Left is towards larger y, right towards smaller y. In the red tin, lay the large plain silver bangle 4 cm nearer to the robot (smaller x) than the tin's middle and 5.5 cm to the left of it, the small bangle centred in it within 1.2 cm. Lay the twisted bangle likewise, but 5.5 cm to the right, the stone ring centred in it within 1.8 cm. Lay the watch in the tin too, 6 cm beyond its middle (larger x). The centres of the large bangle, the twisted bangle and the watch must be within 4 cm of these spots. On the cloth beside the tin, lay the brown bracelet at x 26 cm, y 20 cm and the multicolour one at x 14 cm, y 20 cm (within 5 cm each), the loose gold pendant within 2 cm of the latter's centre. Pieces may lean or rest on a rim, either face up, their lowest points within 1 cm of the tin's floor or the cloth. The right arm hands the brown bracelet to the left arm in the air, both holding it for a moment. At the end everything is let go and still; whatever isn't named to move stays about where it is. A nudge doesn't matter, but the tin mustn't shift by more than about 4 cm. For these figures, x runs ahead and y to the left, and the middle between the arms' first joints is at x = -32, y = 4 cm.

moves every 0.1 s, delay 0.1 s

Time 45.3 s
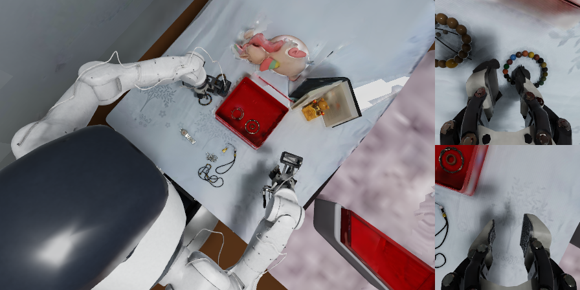C583 R563739258520579558594500466035e512712156 L487775344520598494467501406020e404685323

hold
L502487494
L503475489
L511465473
L515462459
L518461449
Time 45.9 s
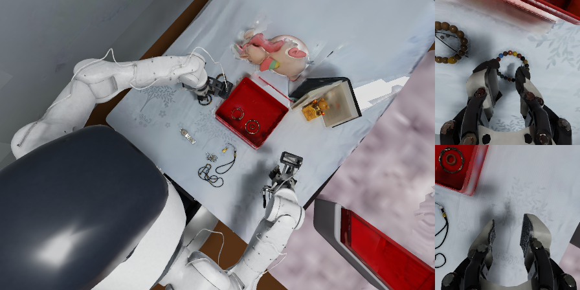C583 R563739258520579558594500466035e512712156 L488765336519598494468500405020e402684324

L517461449
L515470456500492497507
L514480463500483495507
L509491470500477494510
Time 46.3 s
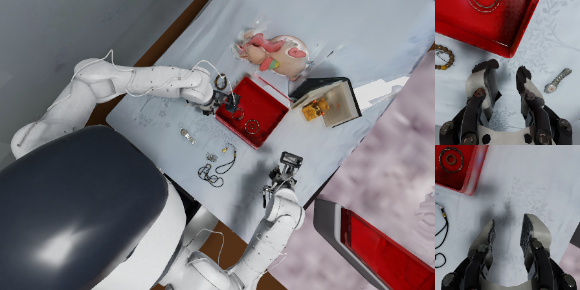C583 R563739258520579558594500466035e512712156 L494752319521598495472501404022e403683324

L508496473499474493507e497506497
L507501473499473493500e499507496
L506504474500474494500
L510510459499483496500
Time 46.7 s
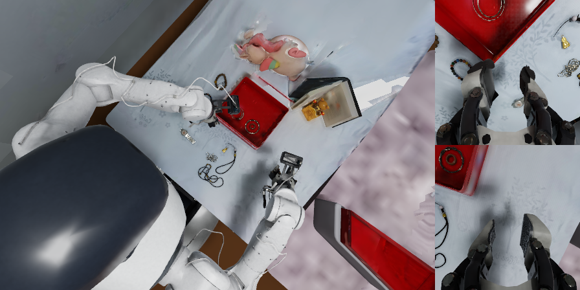C583 R563739258520579558594500466035e512712156 L499750309531595507516502401032e403688321

L514516448499492498500
L516519443
L515522444
L511518457
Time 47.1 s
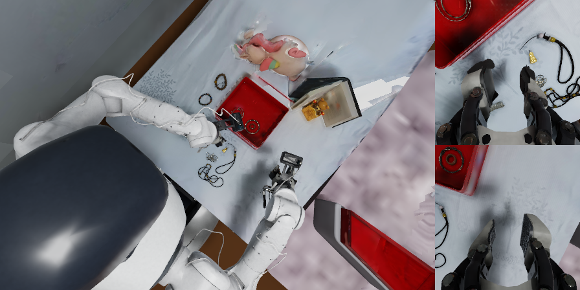C583 R563739258520579558594500466035e512712156 L505756289533594511528501404032e410694314

L507514468
L504507485
L501503494
hold
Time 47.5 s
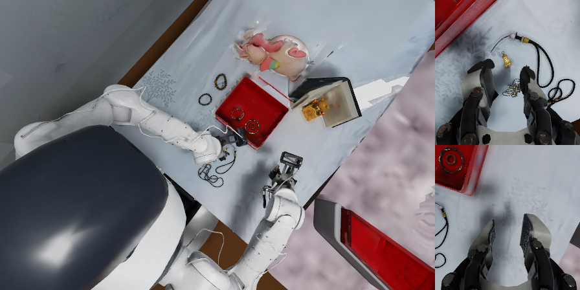C583 R563739258520579558594500466035e512712156 L507760278532594510528501404032e416698308

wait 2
L499515500
L499529500
L496534499
L497531499
